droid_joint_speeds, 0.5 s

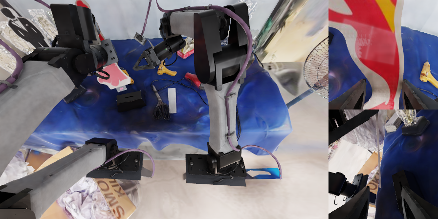R joints 22 125 104 -71 -71 -55, 325 114 199, -37 87 -33, 81 12 -58, 39. L joints -3 56 48 -24 -15 -18, 325 215 259, 82 21 -53, 32 -94 12, 43. Camera -59 -25 552, 48 6 -87, 5 -100 -4

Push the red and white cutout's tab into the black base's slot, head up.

[0.00, 0.00, -0.01, 0.02, 0.00, 0.01, 0.58, -0.01, 0.00, 0.00, -0.02, 0.00, 0.00, 0.57]
